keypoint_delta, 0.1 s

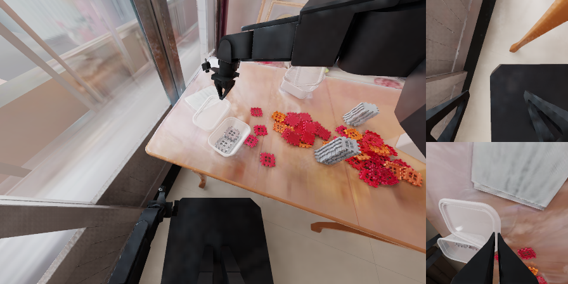R 38 338 417, -11 98 -16, 57 19 80, 4. L -241 716 33, 0 95 30, 100 0 -1, 99. Base. Camera 422, 0 86 50, 100 0 0

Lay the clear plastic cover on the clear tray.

R500498501503501503497499496 L500500500 B500500500
